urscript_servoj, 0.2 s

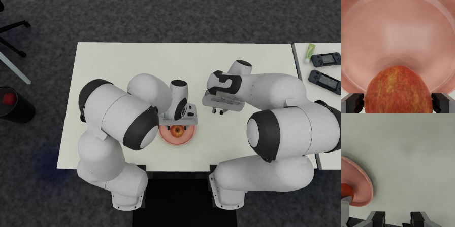R joints 4 -1 -2 -153 17 124 37, 308 -201 123, -46 23 -86, -11 -97 -20, 27. L joints -19 13 -19 -150 -19 138 23, 243 3 59, -47 0 -88, 0 -100 -1, 76. Camera -39 51 1126, 32 -1 -95, -1 -100 1
servoj([0.0770, -0.0170, -0.0366, -2.6776, 0.3015, 2.1566, 0.6479]) # right
rq_move(167) # right
servoj([-0.3323, 0.2317, -0.3353, -2.6125, -0.3389, 2.4113, 0.4069]) # left
rq_move(5) # left

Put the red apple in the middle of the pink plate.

servoj([0.0895, -0.0090, -0.0251, -2.6817, 0.3169, 2.1726, 0.6575]) # right
rq_move(163) # right
servoj([-0.3278, 0.2039, -0.3326, -2.6079, -0.3350, 2.3766, 0.4036]) # left
rq_move(0) # left
